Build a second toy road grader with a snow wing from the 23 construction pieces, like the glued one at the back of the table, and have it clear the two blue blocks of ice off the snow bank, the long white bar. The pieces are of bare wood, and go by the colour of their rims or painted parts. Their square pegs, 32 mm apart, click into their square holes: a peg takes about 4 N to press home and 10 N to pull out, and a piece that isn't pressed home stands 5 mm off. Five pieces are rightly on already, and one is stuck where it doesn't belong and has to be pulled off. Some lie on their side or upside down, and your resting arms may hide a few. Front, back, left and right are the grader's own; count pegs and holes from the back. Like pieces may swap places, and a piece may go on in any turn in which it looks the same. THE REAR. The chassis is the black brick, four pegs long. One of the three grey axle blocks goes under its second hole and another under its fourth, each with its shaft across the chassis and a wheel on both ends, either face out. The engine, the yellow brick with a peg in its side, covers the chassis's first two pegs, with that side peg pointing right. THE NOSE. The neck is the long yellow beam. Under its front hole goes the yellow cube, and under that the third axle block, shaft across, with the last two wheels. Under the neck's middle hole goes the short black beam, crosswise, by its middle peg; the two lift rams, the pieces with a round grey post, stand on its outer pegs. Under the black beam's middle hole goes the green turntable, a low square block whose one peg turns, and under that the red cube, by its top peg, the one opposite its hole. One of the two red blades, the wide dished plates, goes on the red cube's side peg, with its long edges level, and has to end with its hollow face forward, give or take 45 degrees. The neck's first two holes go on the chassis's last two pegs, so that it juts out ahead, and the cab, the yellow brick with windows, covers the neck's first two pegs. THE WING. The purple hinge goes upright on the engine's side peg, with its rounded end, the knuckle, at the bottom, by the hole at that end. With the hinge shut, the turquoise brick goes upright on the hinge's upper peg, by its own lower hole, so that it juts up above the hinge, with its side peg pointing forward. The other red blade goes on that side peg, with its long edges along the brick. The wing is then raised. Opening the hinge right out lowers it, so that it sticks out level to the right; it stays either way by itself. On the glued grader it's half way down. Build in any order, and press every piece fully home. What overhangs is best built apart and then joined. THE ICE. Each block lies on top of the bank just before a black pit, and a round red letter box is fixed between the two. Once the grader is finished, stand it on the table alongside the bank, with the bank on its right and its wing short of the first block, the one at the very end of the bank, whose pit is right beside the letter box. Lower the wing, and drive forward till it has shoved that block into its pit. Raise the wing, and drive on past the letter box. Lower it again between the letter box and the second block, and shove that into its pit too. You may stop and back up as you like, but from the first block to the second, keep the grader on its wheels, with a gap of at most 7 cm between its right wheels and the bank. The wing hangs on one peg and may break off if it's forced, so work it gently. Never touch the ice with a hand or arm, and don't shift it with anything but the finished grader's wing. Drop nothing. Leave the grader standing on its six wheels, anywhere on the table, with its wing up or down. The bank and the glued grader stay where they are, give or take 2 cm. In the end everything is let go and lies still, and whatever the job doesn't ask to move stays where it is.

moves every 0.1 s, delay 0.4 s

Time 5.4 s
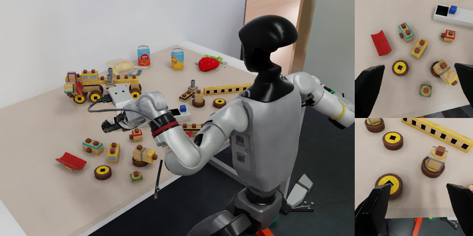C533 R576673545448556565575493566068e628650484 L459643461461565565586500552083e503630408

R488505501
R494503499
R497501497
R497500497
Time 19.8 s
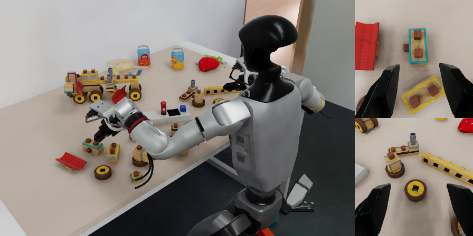C533 R549667559440548564573502568068e614656515 L438673488445578531549500587047e487643441

R491510504 L501498502
R495506501 L500496503
R497504498 L500495504
R496502497 L500495504
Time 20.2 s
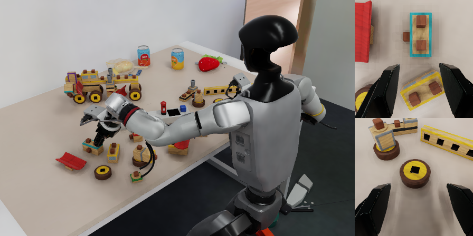C533 R548681560442550565575501566068e613661509 L438678487457587524546499589047e485638447

R496502497 L500495503
R496502497 L500496503
R497501498 L500498502
R499501499
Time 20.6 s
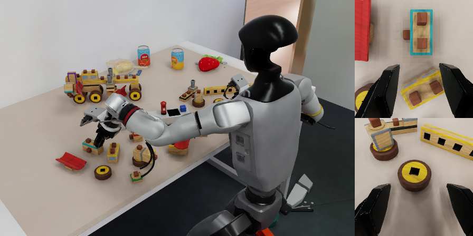C533 R547682561442550565575501566068e611662510 L438678487458588523546499589047e485638448

hold
hold
R494506506 L495509503
R488511513 L490517505
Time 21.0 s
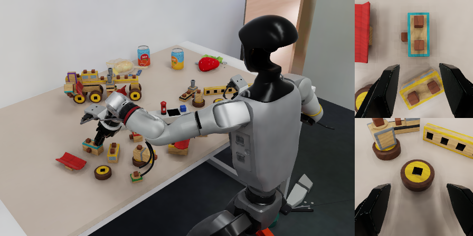C533 R546683561442550564575501567068e611662510 L438677488457587524547499588047e485638448

R485513517 L486522503
R488514515 L487522500
R491511511 L489517499
R493508509 L491513498
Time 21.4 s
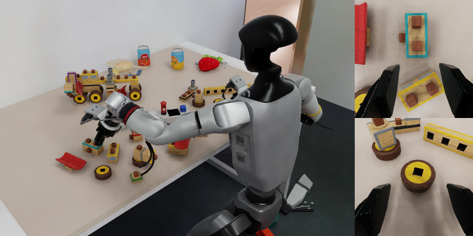C533 R545684562442550564574501567068e610663511 L438678489458587525548499588047e485638449

R496504505 L494508497
R498501502 L497504497
L498501498
hold
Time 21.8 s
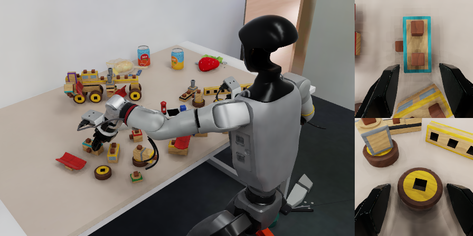C533 R540688567442550564575500567068e605664513 L434684491458587525548498588047e485637453

hold
hold
hold
hold
